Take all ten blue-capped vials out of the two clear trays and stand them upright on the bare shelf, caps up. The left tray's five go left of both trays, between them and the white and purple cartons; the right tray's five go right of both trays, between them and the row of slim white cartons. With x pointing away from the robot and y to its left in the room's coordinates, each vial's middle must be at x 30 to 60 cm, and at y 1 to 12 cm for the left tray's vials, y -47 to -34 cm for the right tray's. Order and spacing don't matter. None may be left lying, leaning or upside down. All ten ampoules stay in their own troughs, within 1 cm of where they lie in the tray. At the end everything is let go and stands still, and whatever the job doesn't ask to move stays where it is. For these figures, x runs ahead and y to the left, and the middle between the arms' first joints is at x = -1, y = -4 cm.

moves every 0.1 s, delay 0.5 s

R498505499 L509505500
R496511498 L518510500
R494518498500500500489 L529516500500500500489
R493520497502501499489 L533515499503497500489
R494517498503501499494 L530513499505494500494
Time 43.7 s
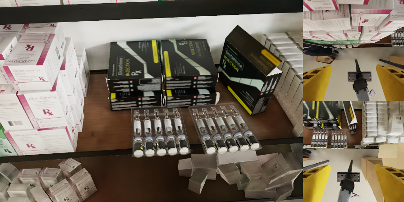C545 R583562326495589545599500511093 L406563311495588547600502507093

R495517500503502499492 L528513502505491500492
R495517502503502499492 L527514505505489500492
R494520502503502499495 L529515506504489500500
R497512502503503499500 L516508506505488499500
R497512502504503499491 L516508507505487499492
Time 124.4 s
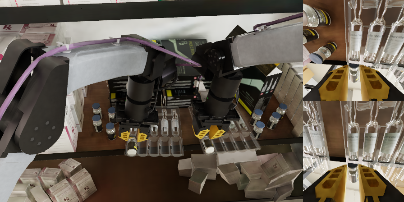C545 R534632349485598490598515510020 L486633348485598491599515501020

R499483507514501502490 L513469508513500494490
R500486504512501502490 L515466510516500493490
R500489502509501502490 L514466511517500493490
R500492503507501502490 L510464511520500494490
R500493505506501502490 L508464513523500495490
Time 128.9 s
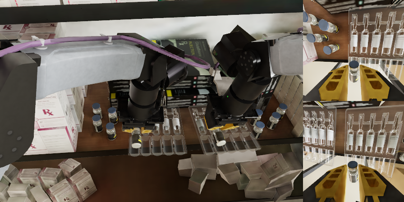C545 R541621349480597516597517518019 L489624348485597518599514506020

R523483510519489506490 L492475517522497497490
R525483511521490506490 L489473518524497496490
R533483510522493507490 L484473517525496496490
R524483511519493506490 L489472517522497495490
R518481513523491506490 L485471520526496495490
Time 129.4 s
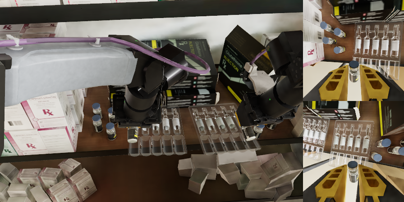C545 R558618350474591531595518526019 L486619349483592534598515509020

R517482514527489506490 L478473520530496496490
R519482513530490506490 L470475518533495498490
R518479516533490505490 L471473519535495498490
R509476519536489505490 L476473521537495497490
R505474520537489504490 L479474520537494497490
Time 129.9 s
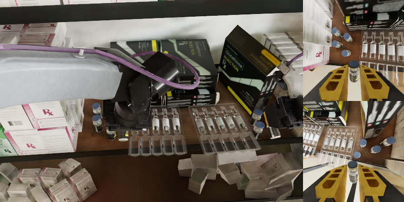C545 R572617351469584544593519530019 L481618350481586548598514513020

R501476521537489503490 L483475519537494497490
R499477521537488502490 L487473518537494496490
R498480521536488502490 L491474516537494495490
R498484519535489502490 L494473514537494495490
R499484517535490501490 L497476513536494495490
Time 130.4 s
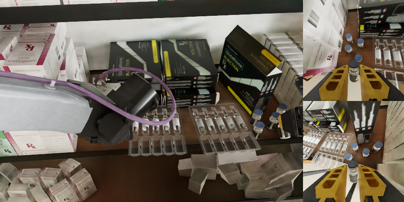C545 R580618352461569561591519537019 L469621350476570567597515519020

R500481516535490501490 L498483511534494496490
R501481513532491500490 L497490507529494497490
R500481509529492499490 L496490505526494496490
R499482506525493498490 L496485503523494494490
R499481504521494498490 L496481503519495493490
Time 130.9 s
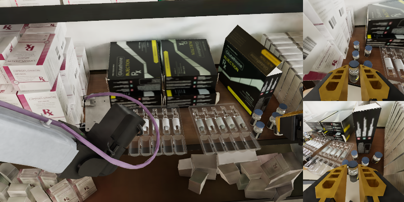C545 R580621355452545575587512548019 L463623352472546584596511526020

R500482503516495498490 L495481501515495494490
R500485501512495498490 L494484500511496495490
R499492499509496499490 L493490498508496496490
R499498497506496500490 L492495496507496497490
R499501497504497501490 L492497496506496498490
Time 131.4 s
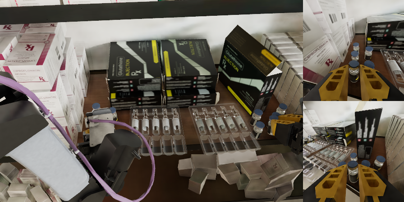C545 R579624358447526581584506553019 L464628353470526592595509529020

R499499497504497501490 L492497496506497498490
R499497498504497500490 L492493497505497498490
R498496498504497500490 L492490497506497498490
R499494498504497500490 L493490497505497498490
R499494498504497500490 L493490497505497498490
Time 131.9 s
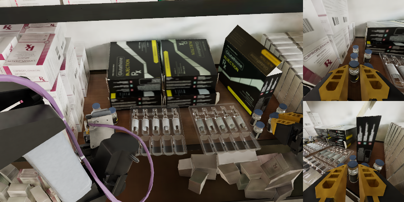C545 R580624358446520582584502555019 L464628354470520593595505530020

R499495498504497500490 L493490497505497498490
R499495498504497500490 L493490498505497498490
R499496498503497500490 L494490499504497498490
R499496499502498500490 L497491500504498497490
R499498499 L498494500503499498490
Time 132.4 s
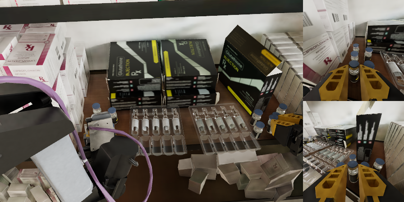C545 R580624358446519582584502555019 L464629353470520593595505530020

L500495500
L500497501
hold
hold
hold
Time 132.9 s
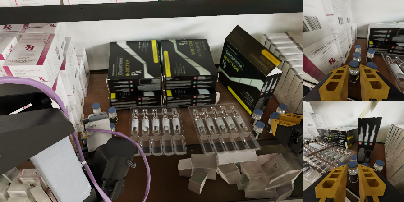C545 R579623358444517581582500557019 L462628353468517593595503532020

hold
R500504502 L501502500
R500507503 L501503500
R500510503 L500504499
R501509505 L500505499
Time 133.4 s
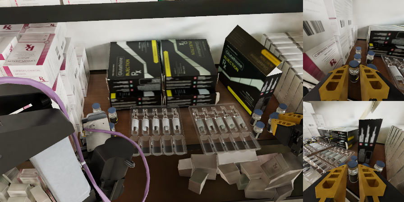C545 R579623358444516581582500557019 L462627353467516593594502533020

R502505505 L500505499
R503503506503500498490 L500506499
R503501507503500498490 L500507499499500501504
R502501506503500498490 L500507499498500501490
R501499505502500498514 L500506499499500500514
R501499505502500498511 L501504499499500500514
R503498504502501498508 L501504498499500500511
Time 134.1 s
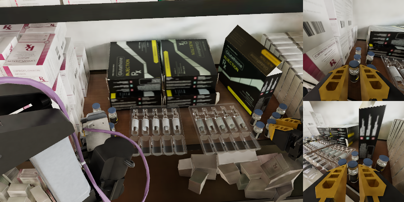C545 R579627357443518580582503557019 L462626353468515593594501533020

R504498502 L502502497
R507493499500502496500 L504497493497502499500
R510488496498502494500 L505493490494503498500
R514481488491504490500 L506484482488505496500
R514480479484505488500 L509474477484507494500
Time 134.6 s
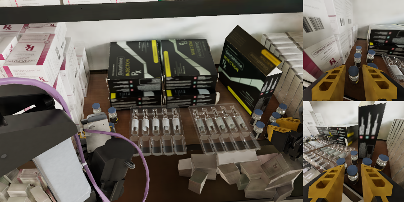C545 R579628358443517581582502557030 L462628352467516593594502533032

R509492473477506491500 L507478473481508494500
R507508472473506495500 L503491473480507498500
R505513472472506497500 L500503476480506502500
R503512474475505497500 L500504480483505502500
R500512478480503498500 L501498485488504500500
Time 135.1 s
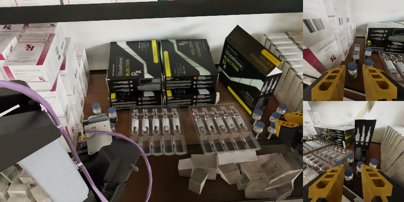C545 R583620357447519583584494555030 L464625349471521593596501529033

R499512482483502498500 L502493488491503498500
R500507485487501498500 L503490491493502497500
R502500488490501496500 L504488491494501497500
R504496490492501495500 L504486492494501497500
R503495491492500495500 L504486491494501496500
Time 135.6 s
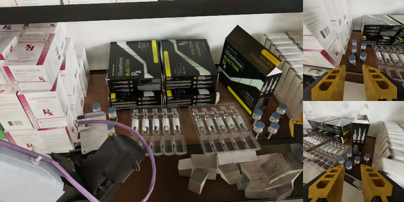C545 R587616351455538581586496550030 L466621340479539590598502521033

R503496492494500495500 L503486493495501496500
R502496494495500496500 L503488496497501497500
R501497496497500497500 L503489498498500497500
R502496498498500497500 L504488500499500497500
R502494499499499496500 L505487501500500496500
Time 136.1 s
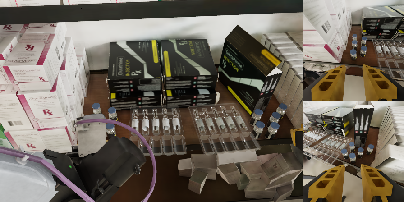C545 R587619346457549575587502549030 L466621336481547586598505519033

R503494500500499496500 L505487501501500496500
R502494500500499497500 L504488501501500496500
R501497499 L502493500
L501497500
hold
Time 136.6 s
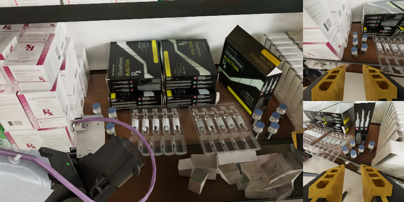C545 R587620344458553573588504548030 L465621334482551584598506518033

hold
hold
hold
hold
hold
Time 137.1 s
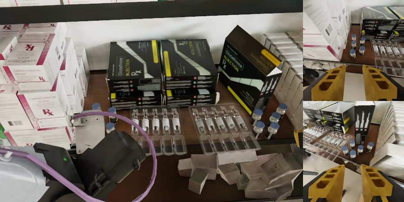C545 R587618344458555573587501549030 L466618335483550585598502518033

hold
hold
hold
hold
hold
